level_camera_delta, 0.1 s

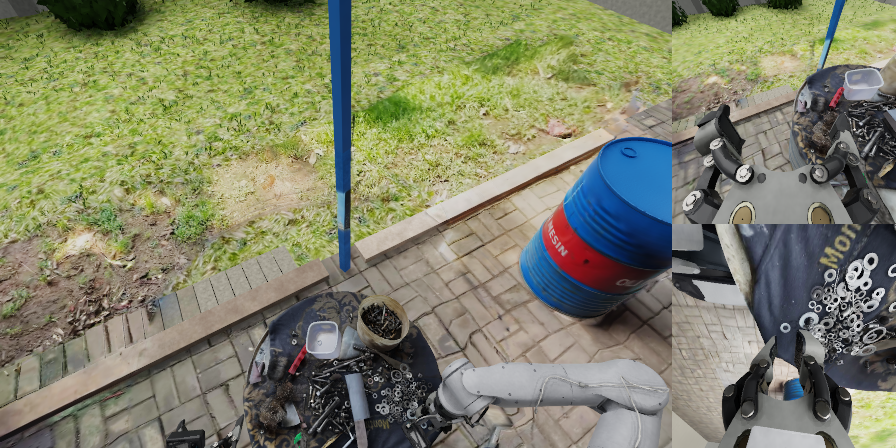R 248 1069 149, -19 97 -15, -51 3 86, 24. L -286 922 136, -10 28 96, 99 0 10, 121. Camera 1115, 0 79 61, 100 0 0

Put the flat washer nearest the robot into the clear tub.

R497520498496493496499
